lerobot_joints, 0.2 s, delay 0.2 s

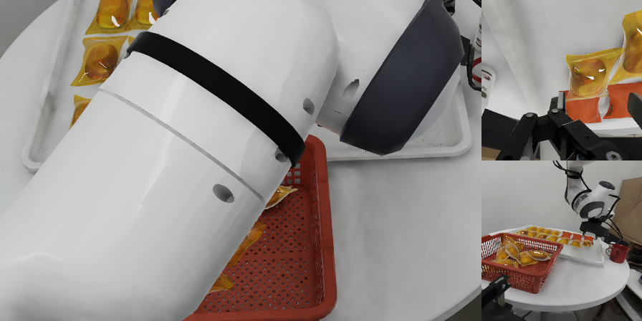R joints -29 68 21 -76 13 170 -40, 810 -173 86, 54 16 -82, -8 99 13, 69. Camera -97 -209 855, 61 21 -76, 19 -97 -12
{"j1.pos": -29.2, "j2.pos": 67.6, "j3.pos": 20.6, "j4.pos": -76.2, "j5.pos": 12.8, "j6.pos": 170.1, "j7.pos": -40.3, "grip.pos": 78}

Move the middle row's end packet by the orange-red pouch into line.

{"j1.pos": -28.9, "j2.pos": 69.2, "j3.pos": 21.0, "j4.pos": -74.7, "j5.pos": 12.5, "j6.pos": 171.2, "j7.pos": -41.0, "grip.pos": 78}
